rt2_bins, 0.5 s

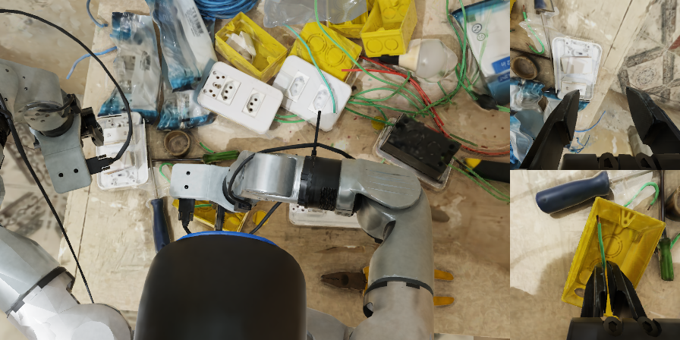R 224 57 35, -1 34 -94, 100 -1 -1, 3. L 280 260 93, -1 0 -100, -35 94 0, 50. Camera 17 -15 883, 30 2 -95, 7 -100 0

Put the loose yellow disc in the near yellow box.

0 127 128 128 128 128 128 199 128 128 128 128 128 128 100
